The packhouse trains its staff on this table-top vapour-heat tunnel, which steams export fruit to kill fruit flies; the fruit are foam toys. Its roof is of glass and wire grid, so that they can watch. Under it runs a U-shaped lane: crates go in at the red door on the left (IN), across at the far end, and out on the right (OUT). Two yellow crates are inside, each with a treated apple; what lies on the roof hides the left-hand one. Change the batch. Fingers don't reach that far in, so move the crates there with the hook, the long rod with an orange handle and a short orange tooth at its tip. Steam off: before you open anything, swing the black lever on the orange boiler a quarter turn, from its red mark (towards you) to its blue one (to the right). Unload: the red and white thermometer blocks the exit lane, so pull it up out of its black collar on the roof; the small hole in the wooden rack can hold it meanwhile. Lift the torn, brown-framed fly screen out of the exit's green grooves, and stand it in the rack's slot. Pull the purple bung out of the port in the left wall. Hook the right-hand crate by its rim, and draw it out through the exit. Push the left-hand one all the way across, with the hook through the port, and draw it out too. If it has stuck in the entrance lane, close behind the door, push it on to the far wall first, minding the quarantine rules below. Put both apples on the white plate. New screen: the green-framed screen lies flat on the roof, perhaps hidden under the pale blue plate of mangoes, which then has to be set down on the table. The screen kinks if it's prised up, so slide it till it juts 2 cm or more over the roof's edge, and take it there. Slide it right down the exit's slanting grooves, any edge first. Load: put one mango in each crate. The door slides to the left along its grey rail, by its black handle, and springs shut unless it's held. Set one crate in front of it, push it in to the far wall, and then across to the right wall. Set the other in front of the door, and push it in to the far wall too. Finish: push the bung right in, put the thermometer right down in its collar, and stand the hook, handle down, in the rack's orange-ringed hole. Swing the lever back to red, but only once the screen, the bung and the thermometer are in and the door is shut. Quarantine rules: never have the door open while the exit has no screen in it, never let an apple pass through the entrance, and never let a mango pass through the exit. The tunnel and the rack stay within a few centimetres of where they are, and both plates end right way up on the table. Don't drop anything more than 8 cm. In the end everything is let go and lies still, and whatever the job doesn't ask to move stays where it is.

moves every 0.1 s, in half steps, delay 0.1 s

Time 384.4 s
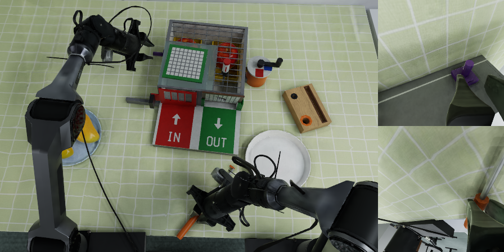C567 R499709275453587484574529440017 L465697395551580532511458590032

R499504507
R499504507
R500504506
R500502506
R499500504501502498515
R499496504501502498515
R499496504501502498511
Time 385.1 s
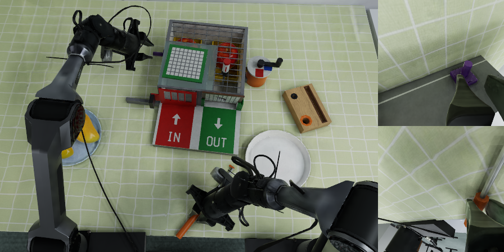C567 R498708276452587486574531440030 L465696396551580532511457590032

R507500498
R508482497
R505464497
R503438503503496500500
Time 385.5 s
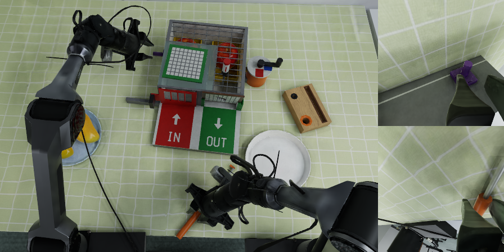C567 R499708277454588487574529439030 L465696396551580532511457590032

R498414509506492505500
R498418506506490505500
R499438520513480506500
R498454533520472507500
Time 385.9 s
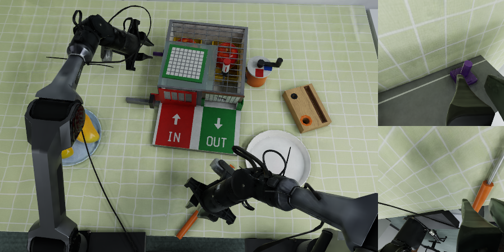C567 R498697280453588489576534445030 L465696396551580532511457590032

R499462544528466508500
R499464547533462507500
R502466547534460506500
R505468546533460505500
